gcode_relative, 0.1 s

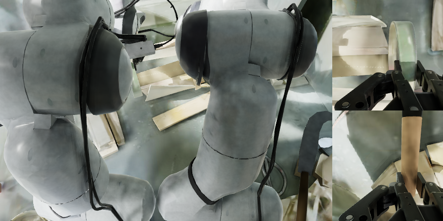R 607 -138 89, 14 14 -98, -99 5 -14, 22. L 501 133 180, -1 0 -100, -32 95 1, 25. Camera -124 -39 930, 51 4 -86, 4 -100 -2

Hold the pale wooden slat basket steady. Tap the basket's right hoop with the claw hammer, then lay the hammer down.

T1 G91 G1 X7.3 Y2.4 Z1.4 A0.0 B0.0 C0.0 S0.2
T2 G91 G1 X0.0 Y0.0 Z0.0 A0.0 B0.0 C0.0 S0.0
